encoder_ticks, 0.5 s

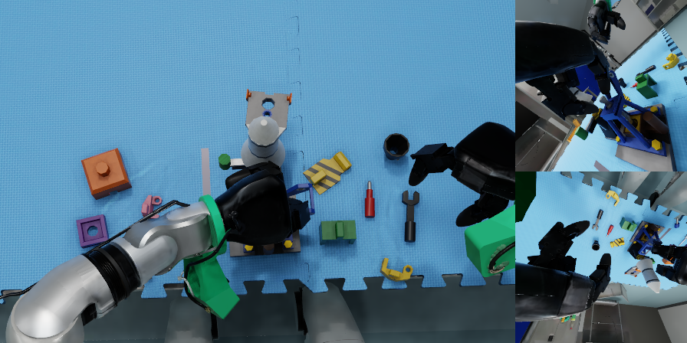R joints -25 -59 5 22 -5 -39 40, 285 -208 190, -15 34 -93, 67 72 16, 61, tips -5 47 136, -8 117 134, -43 38 56. L joints -63 44 -80 6 59 -10 20, 316 0 118, 61 -13 -78, 19 98 -1, 27, tips 10 -69 133, 9 -100 134, -37 -38 67. Camera 79 29 1040, 29 -2 -96, -7 -100 0
1767,1374,2109,2303,1992,1602,2502,61,-5,47,136,-8,117,134,-43,38,56,1329,2548,1142,2113,2715,1939,2272,27,10,-69,133,9,-100,134,-37,-38,67

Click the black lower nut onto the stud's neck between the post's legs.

1759,1410,2112,2371,1827,1448,2382,29,-3,62,135,-4,104,133,-43,38,56,1328,2654,1175,1969,2641,1929,2211,34,10,-70,133,9,-100,133,-37,-38,67
